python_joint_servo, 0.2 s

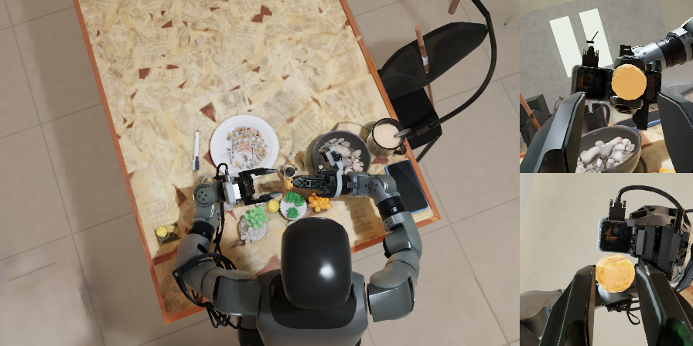R joints -50 -26 25 28 79 56 65, 255 29 182, -4 96 27, 28 27 -92, 23. L joints -31 41 -34 27 -64 -48 -79, 253 69 177, 10 -94 33, -93 -20 -30, 45. Camera -29 98 1311, 26 1 -97, 2 -100 0
right.servo_j([-0.878, -0.448, 0.441, 0.494, 1.383, 0.981, 1.143])
right.gripper.move(0.023)
left.servo_j([-0.548, 0.717, -0.588, 0.475, -1.123, -0.837, -1.381])
left.gripper.move(0.045)

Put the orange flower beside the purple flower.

right.servo_j([-0.883, -0.458, 0.428, 0.512, 1.420, 1.018, 1.192])
right.gripper.move(0.000)
left.servo_j([-0.571, 0.707, -0.599, 0.459, -1.113, -0.833, -1.366])
